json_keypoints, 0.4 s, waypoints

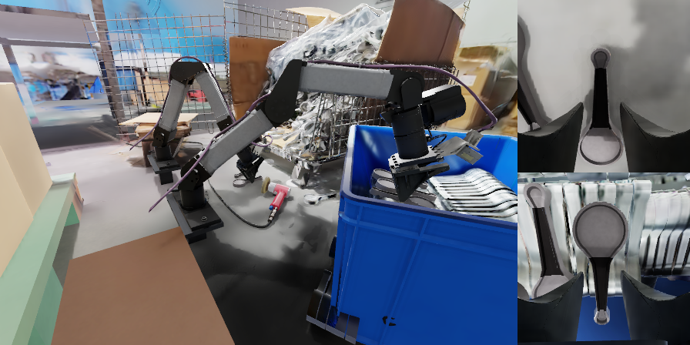R 427 -541 177, 23 -31 -92, -80 -60 0, 41. L 314 25 23, 52 1 -86, -1 -100 -1, 41. Camera -128 -780 438, 47 79 -39, 86 -51 0
{"right": {"points": [400.2, -504.2, 288.1, 451.7, -523.1, 177.2, 403.2, -559.6, 177.5]}, "left": {"points": [251.7, 23.9, 125.4, 313.4, -5.8, 22.2, 313.7, 55.3, 22.9]}}

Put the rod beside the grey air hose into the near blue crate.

{"right": {"points": [399.6, -503.7, 295.2, 452.2, -522.6, 184.7, 403.1, -559.9, 184.9]}, "left": {"points": [252.2, 23.4, 125.7, 313.4, -6.2, 22.0, 313.7, 55.7, 23.1]}}
